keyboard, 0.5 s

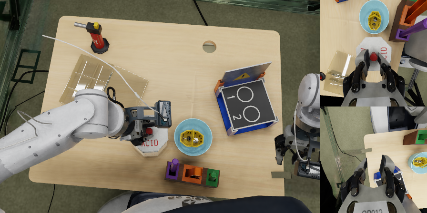R 341 877 116, -9 87 -48, -98 0 18, 36. L -29 895 196, 52 85 2, 6 0 -100, 21. Camera 1030, 0 96 29, 100 0 0

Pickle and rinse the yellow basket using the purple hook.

R> d4 s1 L> f5 w1 x21
